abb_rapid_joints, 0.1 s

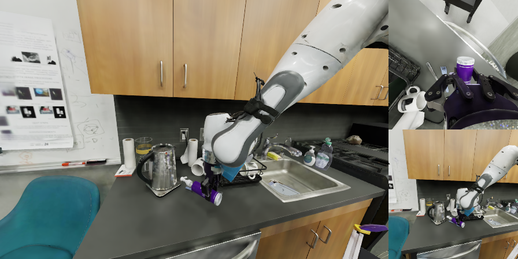R joints 0 6 15 -142 -6 149 1, 454 128 115, -1 -2 -100, -33 94 -2, 47. Camera 135 445 509, 80 -54 -25, -55 -83 4
MoveAbsJ [0.1,6.4,14.7,-142.2,-5.7,148.9,1.2], vmax, fine, tool0;
g_MoveTo 46.5;

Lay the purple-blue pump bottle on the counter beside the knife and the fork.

MoveAbsJ [0.6,12.5,14.2,-141.7,-7.7,155.8,1.5], vmax, fine, tool0;
g_MoveTo 6.6;
